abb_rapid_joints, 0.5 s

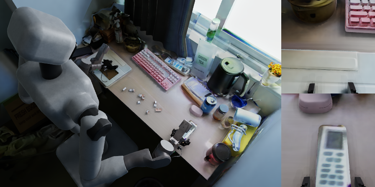R joints -28 12 36 -115 -5 41 41, 346 -430 21, 72 4 -69, 5 -100 0, 70. L joints 30 7 10 -126 -12 43 19, 382 220 28, 79 4 -61, 5 -100 0, 52. Camera -50 -523 1039, 35 38 -86, 73 -68 0
T_ROB_R: MoveAbsJ [-27.8,12.0,36.1,-115.3,-4.5,41.0,41.4], vmax, fine, tool0;
T_ROB_R: g_MoveTo 70.2;
T_ROB_L: MoveAbsJ [29.5,6.9,9.9,-125.9,-11.7,42.6,19.1], vmax, fine, tool0;
T_ROB_L: g_MoveTo 52.3;

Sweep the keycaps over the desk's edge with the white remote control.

T_ROB_R: MoveAbsJ [-27.8,12.0,36.1,-115.2,-4.5,40.8,41.4], vmax, fine, tool0;
T_ROB_R: g_MoveTo 18.7;
T_ROB_L: MoveAbsJ [31.5,7.0,10.1,-127.1,-11.5,42.3,19.2], vmax, fine, tool0;
T_ROB_L: g_MoveTo 51.0;
